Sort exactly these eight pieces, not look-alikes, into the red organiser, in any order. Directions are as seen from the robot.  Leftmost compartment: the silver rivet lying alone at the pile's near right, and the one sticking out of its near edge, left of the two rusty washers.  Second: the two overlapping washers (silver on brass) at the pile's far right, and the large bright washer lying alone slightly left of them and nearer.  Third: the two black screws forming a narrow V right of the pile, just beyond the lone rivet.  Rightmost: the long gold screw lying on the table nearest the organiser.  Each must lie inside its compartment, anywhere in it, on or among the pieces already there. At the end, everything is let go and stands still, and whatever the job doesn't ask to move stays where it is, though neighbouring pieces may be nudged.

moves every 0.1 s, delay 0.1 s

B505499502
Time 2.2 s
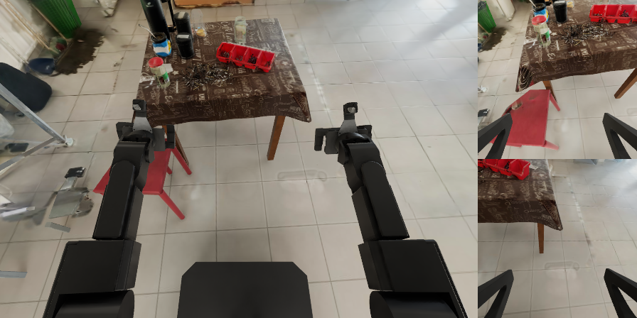C560 R574631352509555583599487498099e580606235 L436627353491550586599513503099e432606235

B510498501
B514496501
B518495501
B519494500
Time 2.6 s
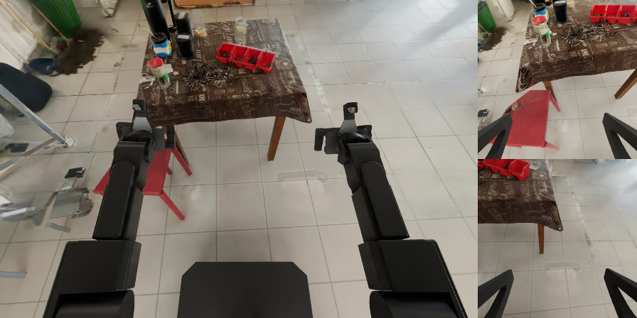C560 R574631352509555583599487498099e580606235 L436627354491551586599513503099e433606235

B520494500
B520494500
B520494500
B520494500
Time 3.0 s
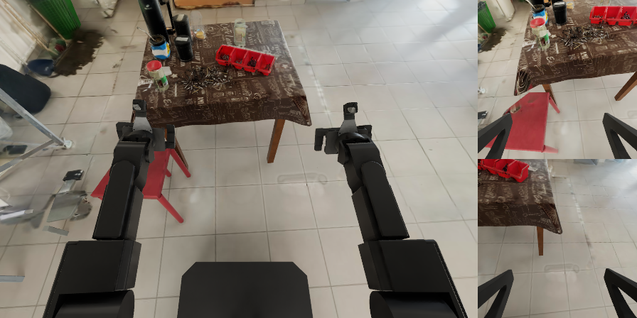C560 R575630352508555583599487499099e583605235 L437626352489551586599513504099e435605233

B520494500
B520493500
B520493500
B520493500
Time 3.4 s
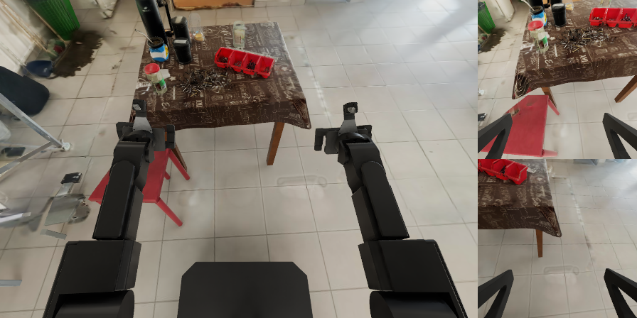C559 R574631353508555583599487498099e581606236 L437627354490551586599513503099e433606236

B520494500
B520494500
B520494500
B520494500
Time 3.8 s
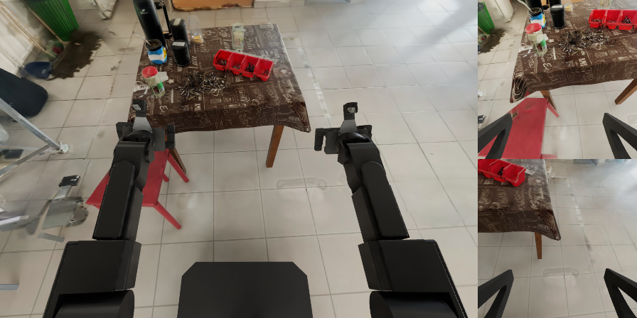C560 R573632352509555583599487498099e578607235 L435628354491551586599513503099e431607236

B519494500
B519493500
B519493500
B520493500
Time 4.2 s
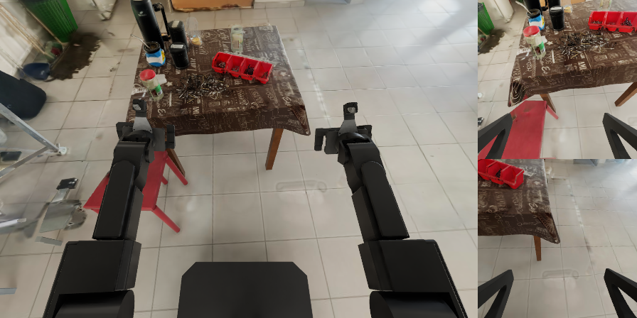C560 R575630351509555583599487498099e581605234 L437626353491551586599513503099e433605234

B520494500
B520494500
B520494500
B520494500
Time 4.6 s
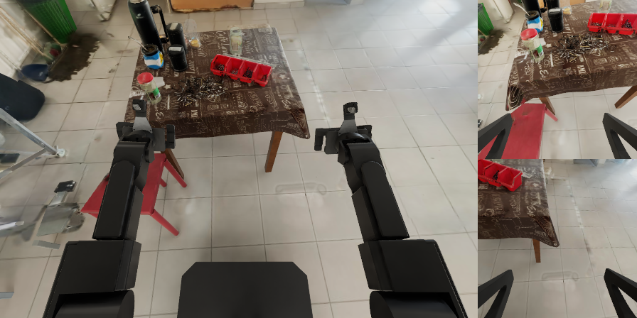C560 R575633355509555583599487498099e581608238 L437629357491551586599513503099e433608239

B520494500
B520493500
B520493500
B520493500
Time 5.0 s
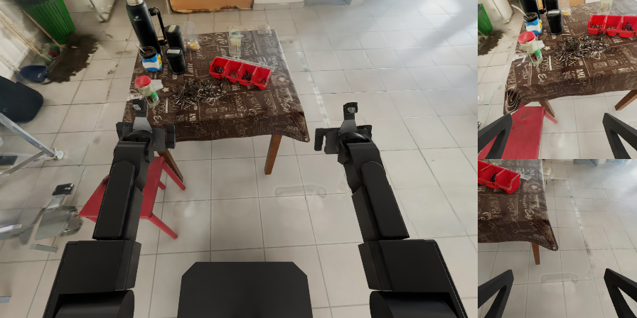C560 R571631353509555583599487498099e577606236 L433627355491551586599513503099e429606236

B520494500
B520494500
B519494500
B519494500
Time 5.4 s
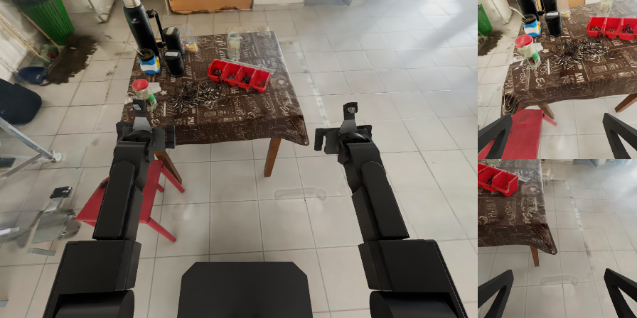C560 R568631355509555583599487498099e574606238 L430627357491551586599513503099e426606238

B519494500
B520494500
B520493500
B520493500
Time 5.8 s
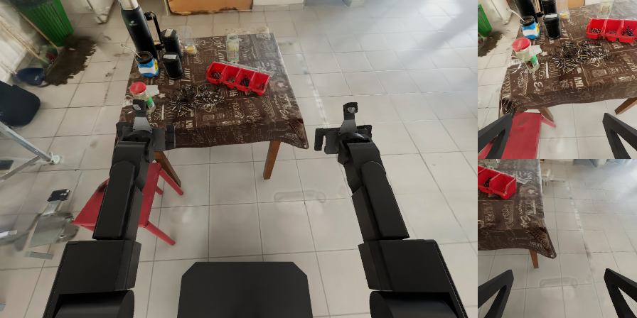C560 R572631350509555583599487498099e578606233 L434627353491551586599513503099e430606234

B520493500
B520494500
B520494500
B520494500
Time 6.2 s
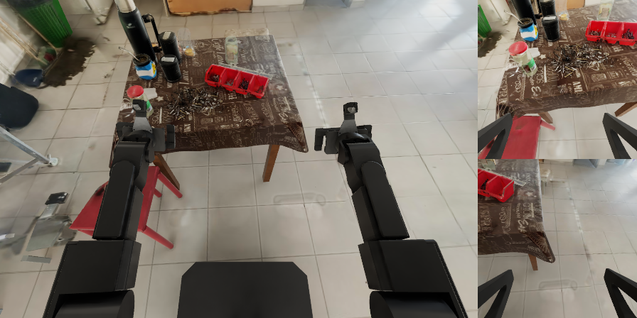C561 R570629353509555583599487498099e577604236 L432625355491551586599513503099e429604236

B520494500
B520494501
B520493501
B520493500
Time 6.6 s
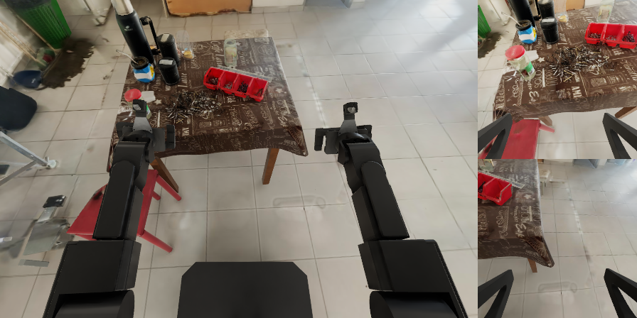C560 R576634352507555583599487500099e584610235 L438630351489551586599513505099e436609232

B520493500
B520494500
B520494500
B519494500
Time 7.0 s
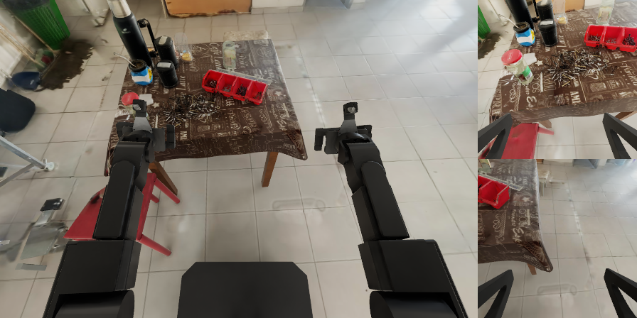C560 R573631351508555583599487499099e581606234 L436627351490551586599513504099e433606232

B519494500
B519494500
B520494500
B520493500
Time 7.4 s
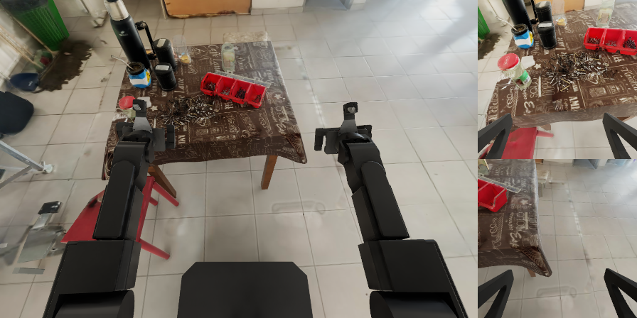C560 R573632352508555583599487499099e580607235 L435628353490551586599513504099e432607234

B520493500
B520493500
B520493500
B520494500
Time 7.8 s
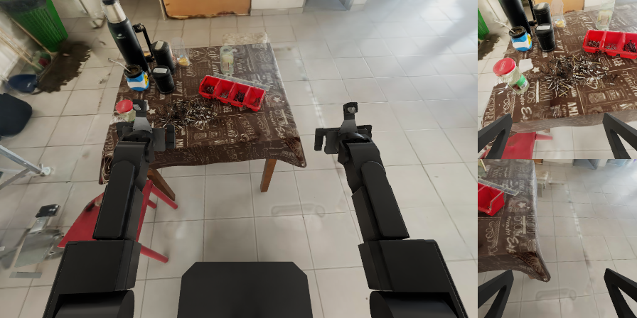C560 R578631354507555583599487500099e586606237 L440627354489551586599513505099e438606235

B520494500
B520494500
B520494500
B520494500
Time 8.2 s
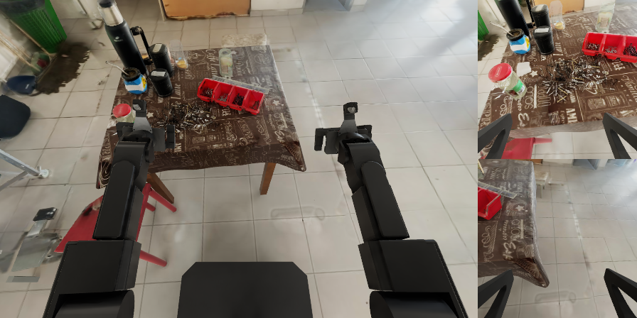C560 R575630356506555583599487501099e585606239 L437626354488551585599513506099e437605235

B520494500
B520493500
B520493500
B519493500
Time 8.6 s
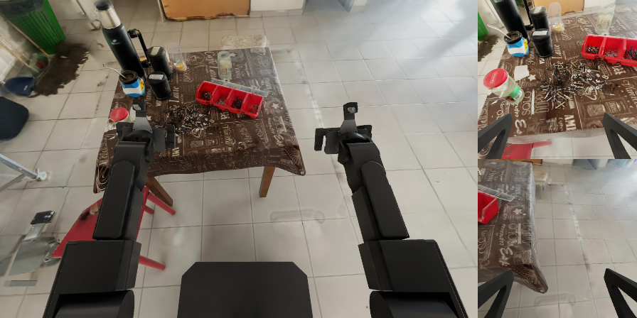C560 R574631351508555583599487499099e581606234 L436627352490551586599513504099e433606233

B519494500
B519494500
B520494500
B520494500
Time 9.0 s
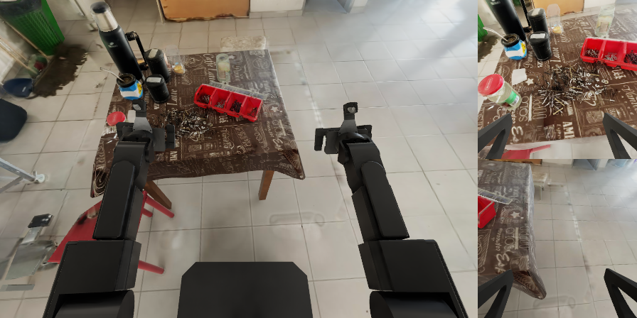C560 R573629351508555583599487499099e580605234 L436625352490551586599513504099e433604233

B520494500
B520493500
B520493500
B520493500
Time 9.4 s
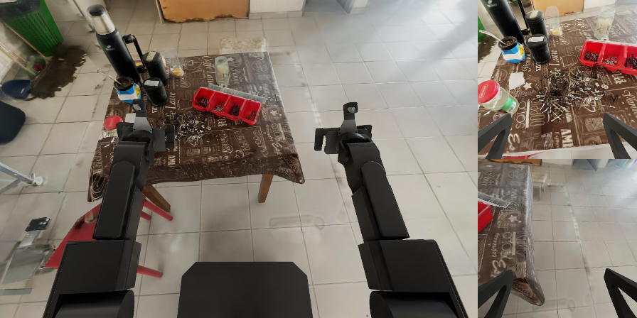C560 R574628353508555583599487499099e581603236 L436624354490551586599513504099e433603236

B520494500
B520494500
B520494500
B520494500
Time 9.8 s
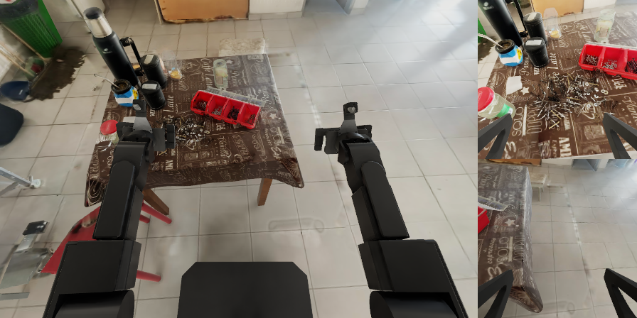C560 R572629351509555583599487498099e579604234 L434625353490551586599513503099e431604234

B520494500
B520493500
B520493500
B520493500
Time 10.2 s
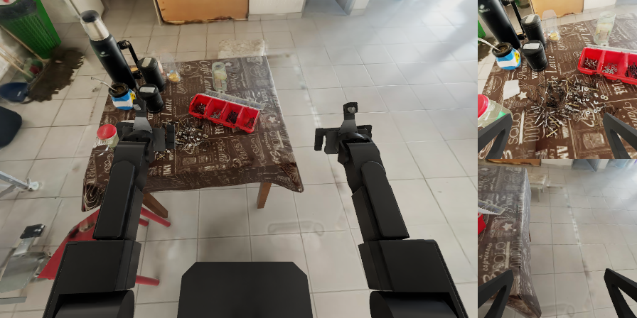C560 R574634352509555583599487498099e580609235 L436630354491551586599513503099e432609235

B520494500
B519494500
B519494500
B519494500
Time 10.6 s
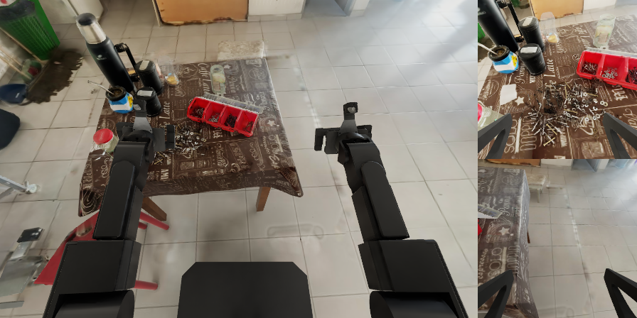C560 R571631353509555583599487498099e577607236 L434627355491551586599513503099e430606237

B520494500
B520494500
B520493500
B520493500
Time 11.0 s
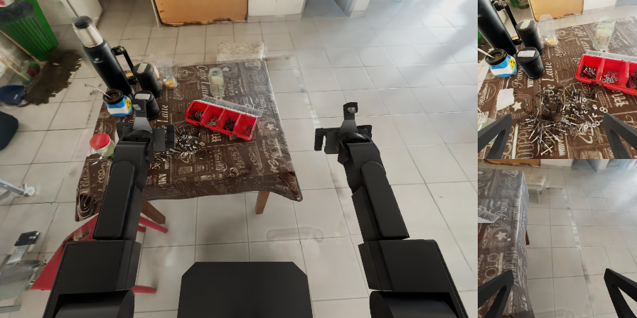C560 R571632351509555583599487498099e577607234 L433628353491551586599513503099e430607234

B520493500
B520494500
B520494500
B520494500
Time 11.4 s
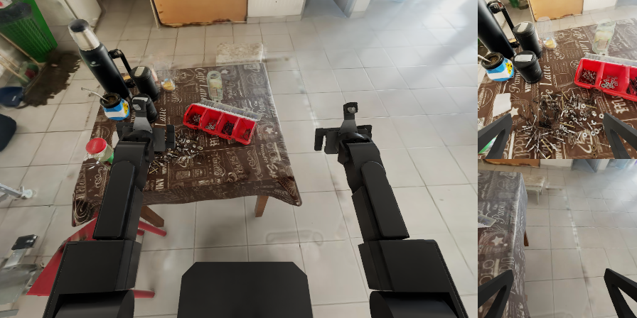C560 R572630352509555583599487498099e579605235 L435626354490551586599513503099e431605235

B520494500
B520494500
B520493500
B519493500
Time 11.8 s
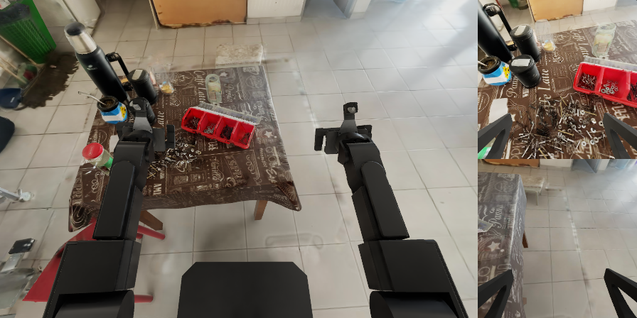C560 R575630352509555583599487498099e581606235 L437626354491551586599513503099e433606236

B519493500
B519494500
B520494500
B520494500
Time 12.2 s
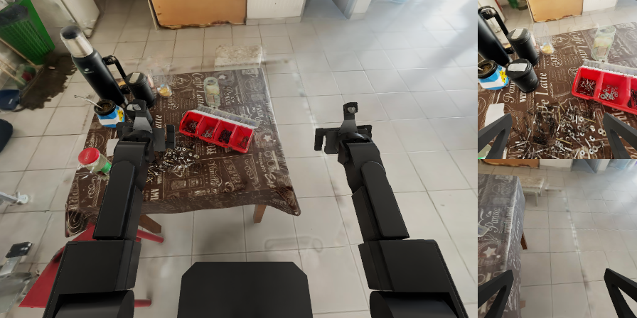C559 R572634354509555583599487498099e578609237 L434630357491551586599513503099e430609238

B520494500
B520493500
B520493500
B520493500
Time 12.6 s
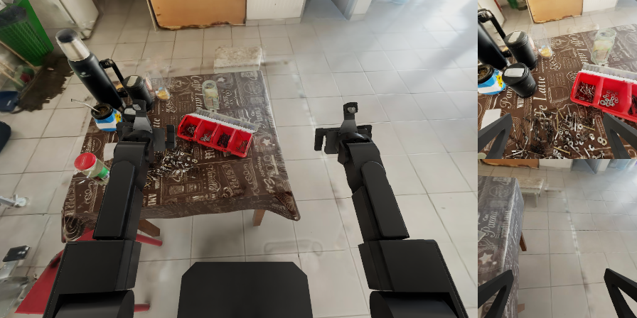C560 R571629350509555583599487497099e577604233 L434625353491551586599513502099e429604234

B520494500
B520494500
B520494500
B520494500
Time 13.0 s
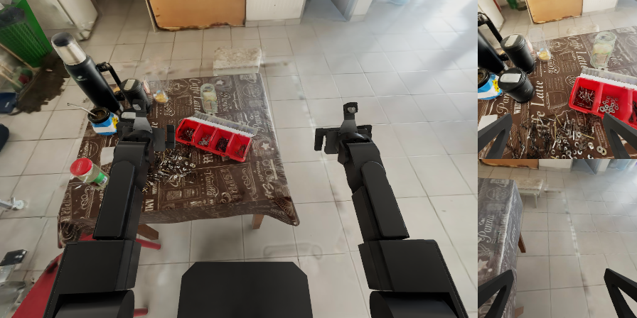C560 R575628350509555583599487498099e581604233 L437624351491551586599513503099e434603233

B520494500
B520494501
B520494501
B520493500
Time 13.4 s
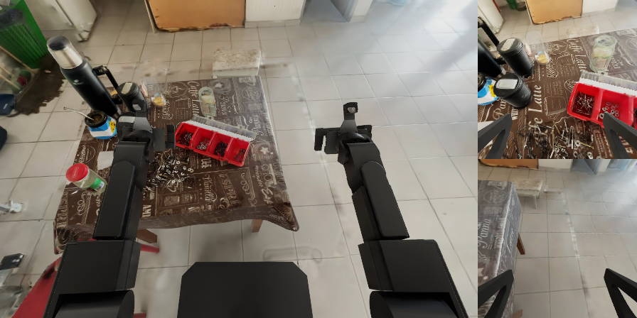C560 R572629350509555583599487497099e577605233 L434625353491551586599513502099e429605234

B520493500
B520493500
B520493500
B520494500
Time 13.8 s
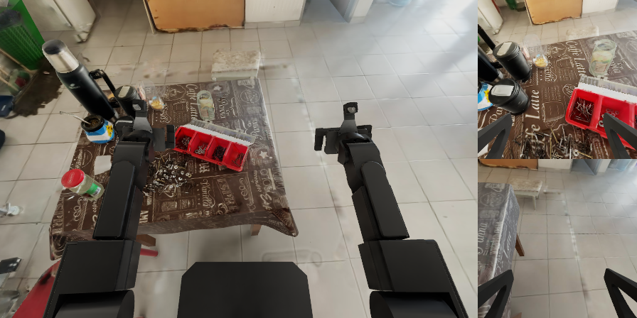C561 R574634356507555583599487500099e583609239 L437630355489551586599513505099e436609236

B519494500
B519494500
B519494500
B520494500
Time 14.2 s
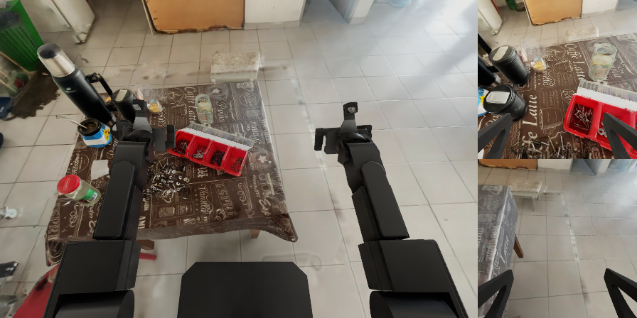C560 R574631351508555583599487499099e582606234 L437627351490551586599513504099e434606233

B520494500
B520493500
B520493500
B520493500
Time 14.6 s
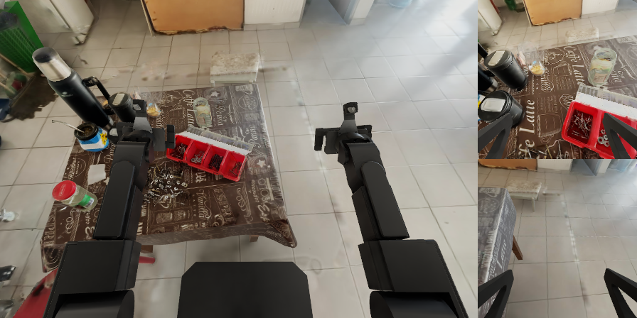C560 R572629350508555583599487498099e578605233 L434625351490551586599513503099e431604233

B520494500
B520494500
B520494500
B520494500
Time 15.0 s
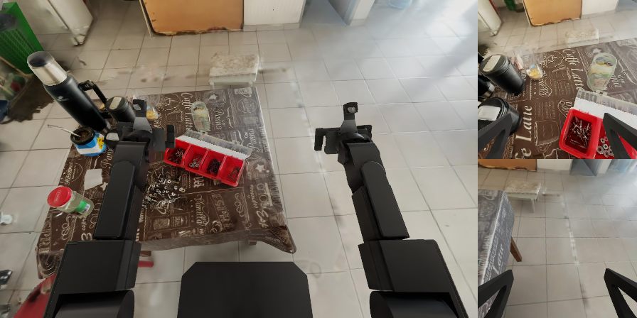C560 R575632353508555583599487499099e583607236 L438628354490551586599513504099e435607235

B520494500
B520493500
B520493500
B520493500
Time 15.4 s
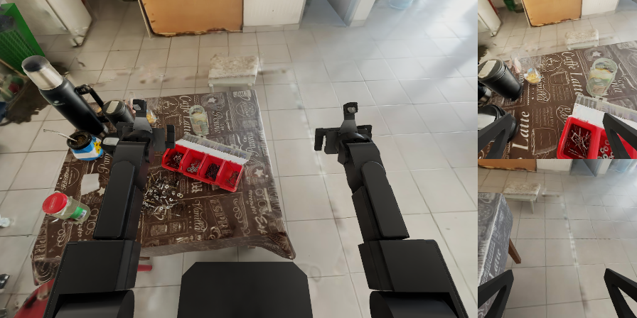C560 R576631351509555583599487498099e582606234 L438627352491551586599513503099e434606234

B520494500
B519494500
B519494500
B519494500
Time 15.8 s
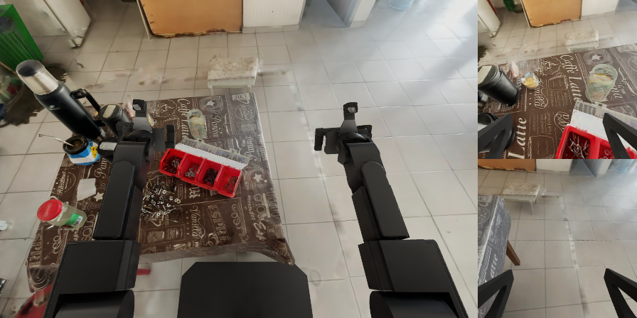C560 R573632353508555583599487498099e579607236 L435628355490551586599513503099e431607236

B515495500
B510496500
B506497500
hold
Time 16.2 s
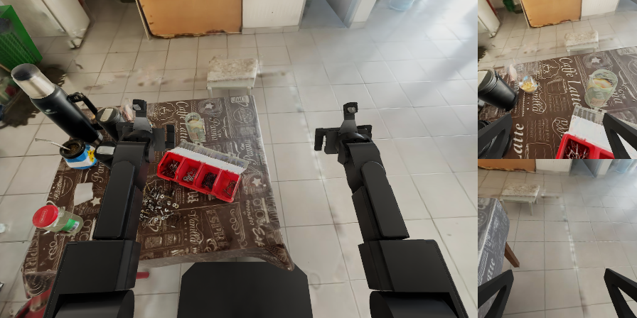C560 R573630350508555583599487499099e581605233 L435626351490551586599513504099e433605232

hold
hold
hold
L499505494496502501460
L497509487491504502460
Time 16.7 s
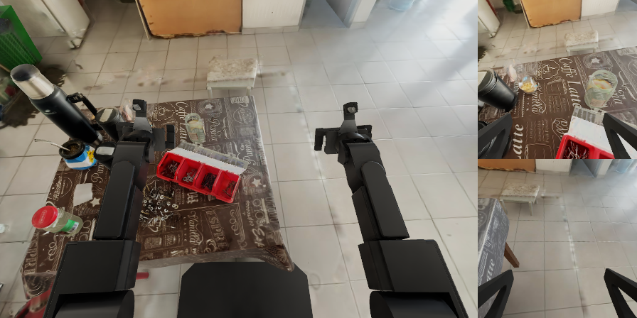C560 R576631351508555583599487499099e583606234 L439627351490552585599513503093e435606233

L491513476486507503460
L488519465482510504460
L486525456481511505470
L486527453481510505485
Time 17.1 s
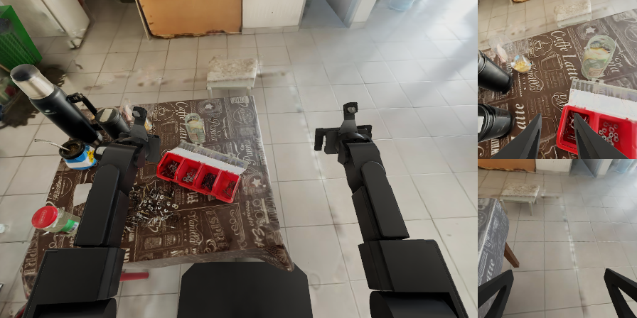C560 R576631351508555583599487499099e583606234 L436634341498569572598515489028e428604229

L487528452480510505500
L488528453480511505500
L487527453481511505500
L486528452480510504500
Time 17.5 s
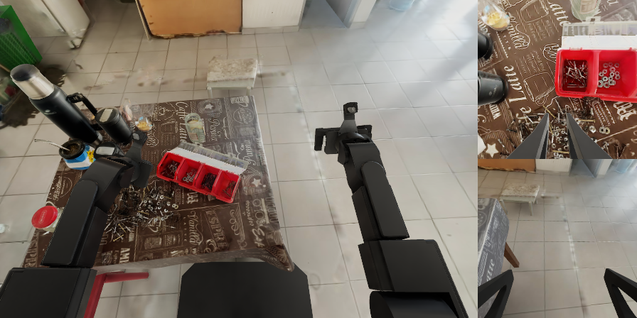C560 R576631351508555583599487499099e583606234 L432645322502587550594515470019e418599222

L488534452479510504500
L490537454479510505500
L495539461477510504500
L499538468477510504500
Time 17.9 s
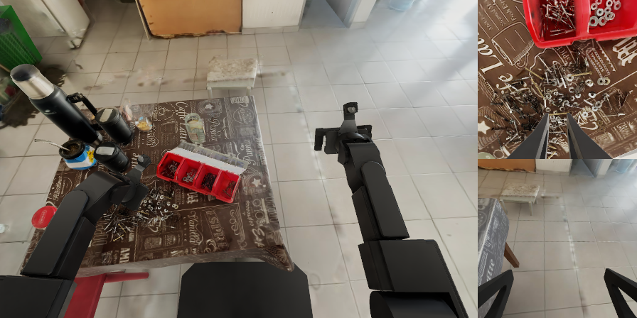C560 R576631351508555583599487499099e583606234 L430657305503597523588508453019e411596219

L499530481483508504500
L500518494489506503500
L499513496494503501500
L500511497
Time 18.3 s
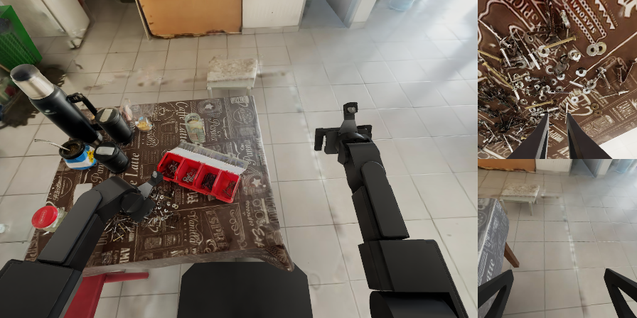C560 R576631351508555583599487499099e583606234 L430667297500600501582500442019e410595224

L500508497
L501506498
L500504499
L499503499
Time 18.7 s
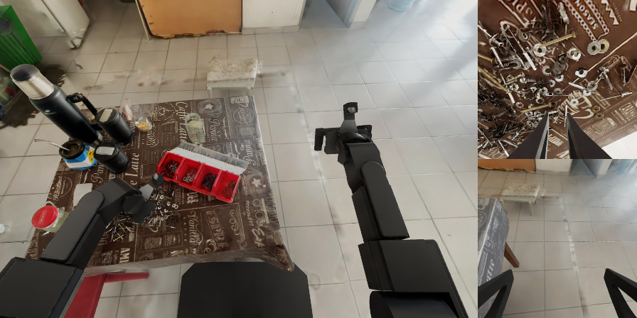C560 R576631351508555583599487499099e583606234 L430669296501600500582499442019e410595225

L500502499
L499502499
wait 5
L501503500500500501493
L502506499500500501493
L504507498499499499495
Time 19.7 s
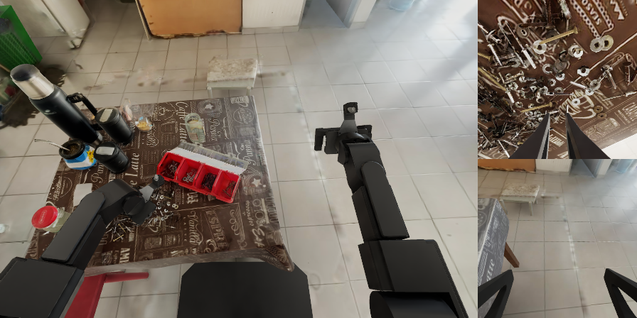C560 R576631351508555583599487499099e583606234 L430670296499600500581501442015e411595225

L506508498
L507507499
L507506499
L506505500
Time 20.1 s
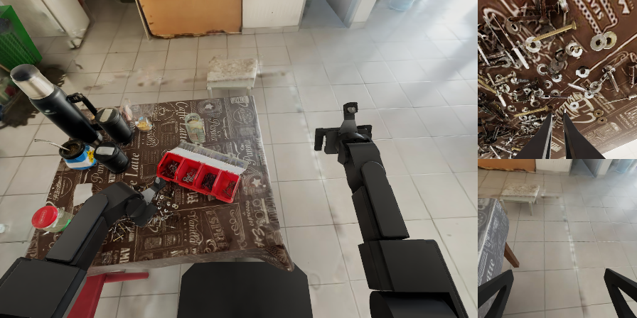C560 R576631351508555583599487499099e583606234 L430673295499600499582500442012e411596225

L505504500
L505503500
L504501501
L504501501
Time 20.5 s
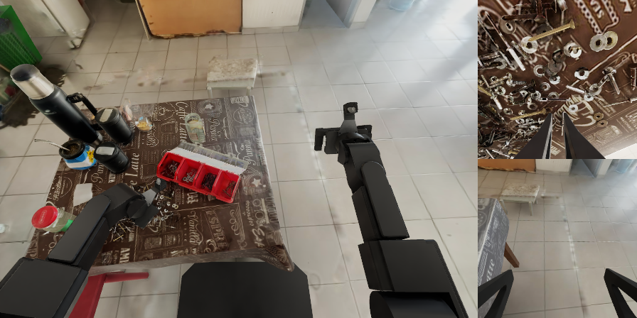C560 R576631351508555583599487499099e583606234 L431674294499600499582500442012e412596225

L505501501
L505501501
L503500501
hold
hold
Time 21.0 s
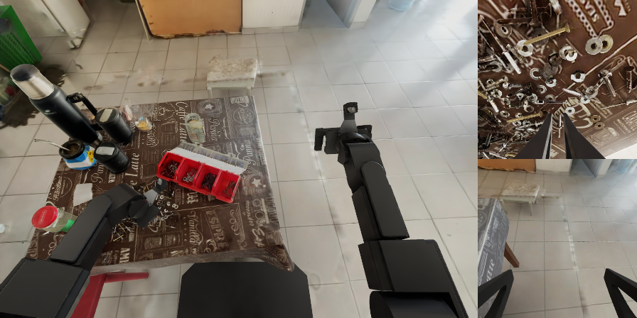C560 R576631351508555583599487499099e583606234 L432674294500600499582499443012e412596225

hold
L501501500
L502503500
L502504499
L502505499
L500503499
L500502499
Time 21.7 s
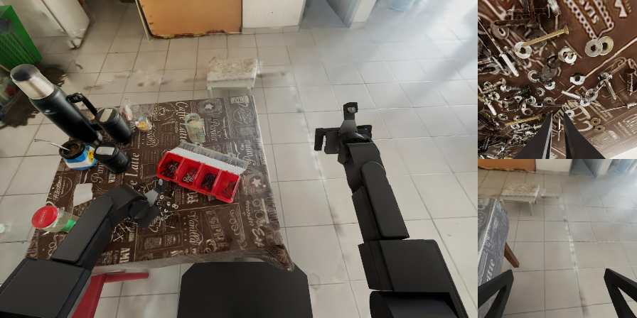C560 R576631351508555583599487499099e583606234 L432675294500600499582499443012e412596225

hold
hold
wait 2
L501501499500501500488
L501501500500501500488
